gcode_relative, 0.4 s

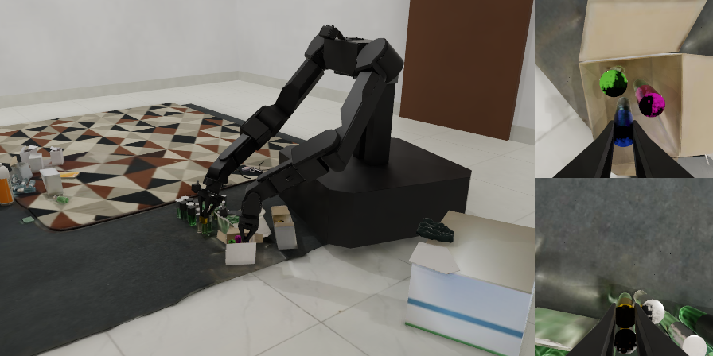R 567 -66 82, 43 24 -87, 49 -87 1, 18. L 483 188 83, 17 -6 -98, -34 -94 0, 18. Camera 954 1681 879, -33 -88 -34, -94 35 0

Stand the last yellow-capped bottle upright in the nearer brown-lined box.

T1 G91 G1 X-0.3 Y4.4 Z23.7 A0.0 B0.3 C0.6 S10.9
T2 G91 G1 X0.9 Y0.3 Z0.5 A-0.3 B-0.1 C0.1 S28.3
